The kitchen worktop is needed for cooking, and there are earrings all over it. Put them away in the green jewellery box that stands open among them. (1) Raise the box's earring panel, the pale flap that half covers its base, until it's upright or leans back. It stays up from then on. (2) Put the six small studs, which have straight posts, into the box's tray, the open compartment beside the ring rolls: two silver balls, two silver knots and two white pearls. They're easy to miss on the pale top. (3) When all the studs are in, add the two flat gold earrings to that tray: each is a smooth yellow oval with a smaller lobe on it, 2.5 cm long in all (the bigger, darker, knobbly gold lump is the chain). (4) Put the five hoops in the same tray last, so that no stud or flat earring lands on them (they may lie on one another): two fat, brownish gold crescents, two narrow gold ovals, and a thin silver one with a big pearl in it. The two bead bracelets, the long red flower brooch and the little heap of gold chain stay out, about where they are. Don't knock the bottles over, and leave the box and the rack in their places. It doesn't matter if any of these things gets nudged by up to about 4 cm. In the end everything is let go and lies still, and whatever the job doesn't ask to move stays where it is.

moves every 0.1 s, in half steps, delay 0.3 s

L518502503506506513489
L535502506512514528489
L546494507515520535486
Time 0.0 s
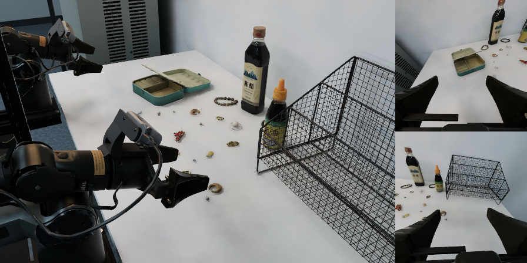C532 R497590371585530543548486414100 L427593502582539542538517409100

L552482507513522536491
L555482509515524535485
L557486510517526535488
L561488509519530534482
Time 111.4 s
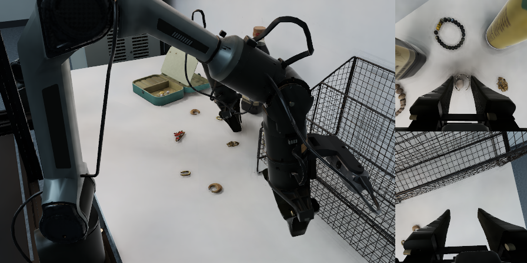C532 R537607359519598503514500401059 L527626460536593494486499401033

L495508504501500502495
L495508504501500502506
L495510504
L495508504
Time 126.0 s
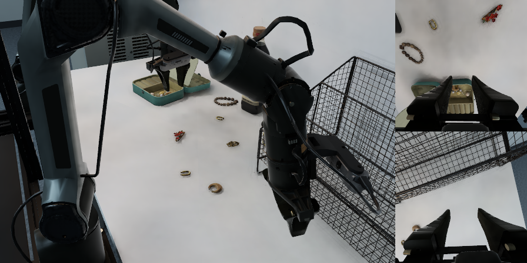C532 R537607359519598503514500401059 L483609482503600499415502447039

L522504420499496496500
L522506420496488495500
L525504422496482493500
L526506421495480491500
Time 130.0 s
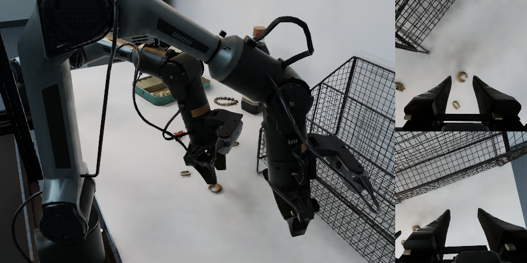C532 R537607359519598503514500401059 L509618398528595485456499410043

L499528498501500502500
L501520498
L503518497
L503514497
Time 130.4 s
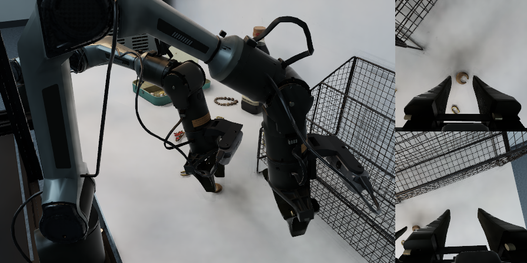C532 R537607359519598503514500401059 L508624398526596487456499410043

L503514497
L505514496
L501514498499500498495
L500516500500500500495
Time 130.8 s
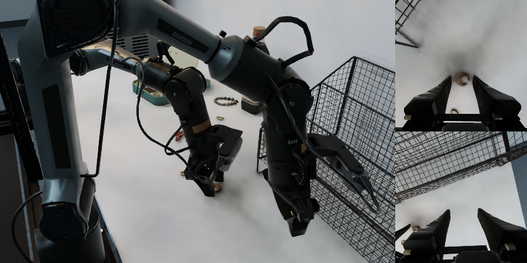C532 R537607359519598503514500401059 L509626398526596487456499410043

L498516501500500500492
L499514502501500502492
L499512502501500502492
L497508505502500501492
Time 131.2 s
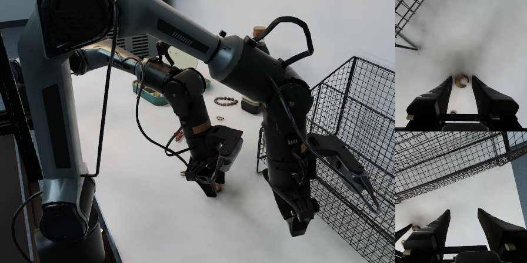C532 R537607359519598503514500401059 L509626397527595486456499410036

L497510505502500501492
L497510505502500501492
L497510505501500502495
L497510505501500502495
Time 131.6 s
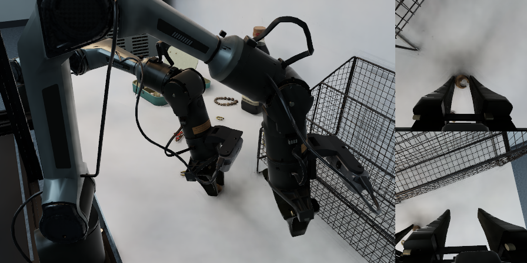C532 R537607359519598503514500401059 L509626397527595486456499410029

L497510505502500501506
L497510505
L497510505
L497510505
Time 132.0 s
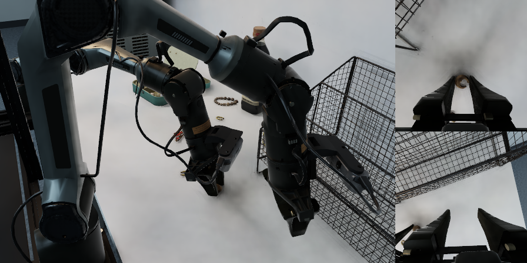C532 R537607359519598503514500401059 L509626397527595486456499410029

L497510505
L497510505
L497508505
L497508505
L497508505
L498470507502504499500
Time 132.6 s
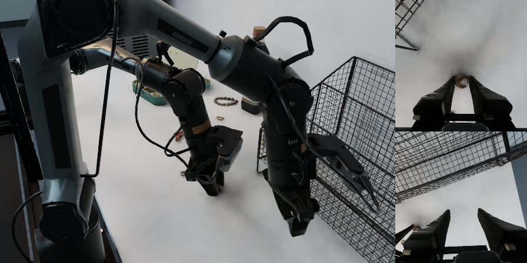C532 R537607359519598503514500401059 L509626397527595486456499410029

L497432509502508499500
L490420530506514498500
L489410547506516498500
L487428562506516498500
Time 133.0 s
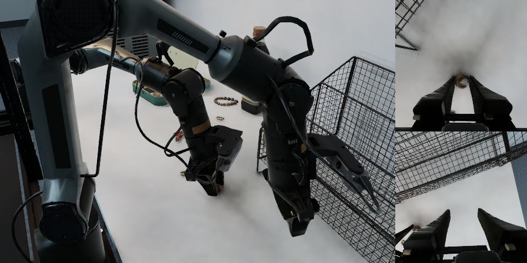C532 R537607359519598503514500401059 L508625398526596486456499410029

L486454577506514500500
L483472582509514502500
L484480580506514500500
L484480578504514499500
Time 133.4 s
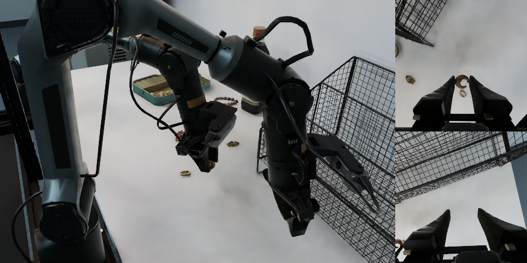C532 R537607359519598503514500401059 L504614407523597490448504415029

L483480576502512499500
L483480576501512498500
L483480576501510498500
L485482575501510498500
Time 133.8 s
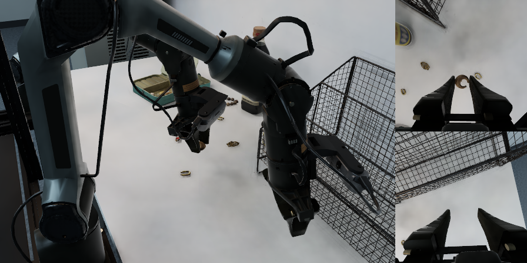C532 R537607359519598503514500401059 L500613422519598494442506419029

L485482575502510499500
L484482578502510499500
L483484576502510499500
L482486579502508499500
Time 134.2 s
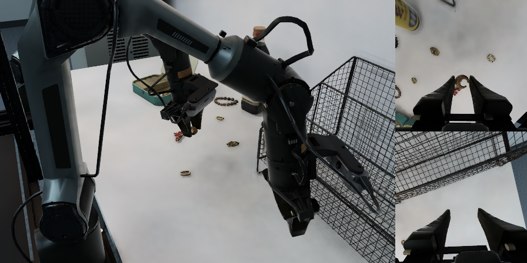C532 R537607359519598503514500401059 L495612436516599496438508422029

L482486579500506500500
L482488579500506500500
L482488579500506500500
L482490579500506500500
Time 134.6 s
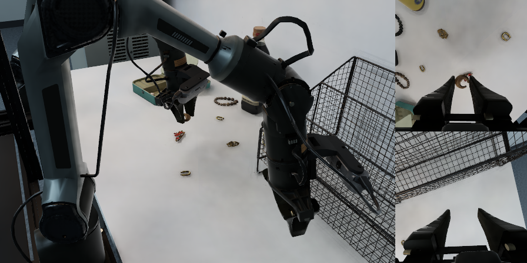C532 R537607359519598503514500401059 L491611450513599499434508425029

L481490577500504500500
L481492577500504500500
L482492579500504500500
L482492579500502500500
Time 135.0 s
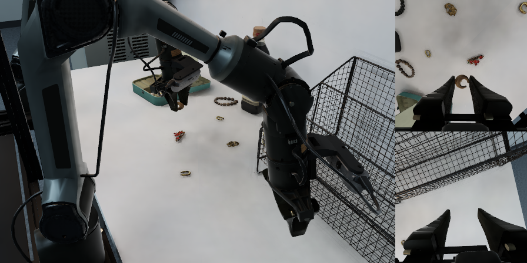C532 R537607359519598503514500401059 L486610463510599500432507427029

L482492579500502500500
L480494579500500500500
L480494579498500501500
L480496579499500502500
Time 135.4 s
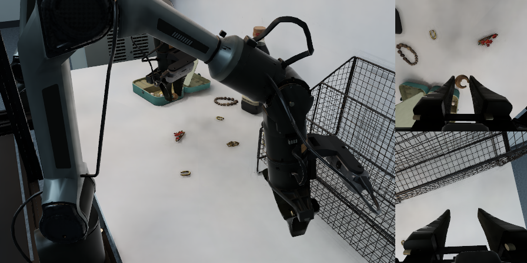C532 R537607359519598503514500401059 L482610477508600501432506427029

L478496580
L475496578499500502500
L475502578497500503500
L475506576497500503500
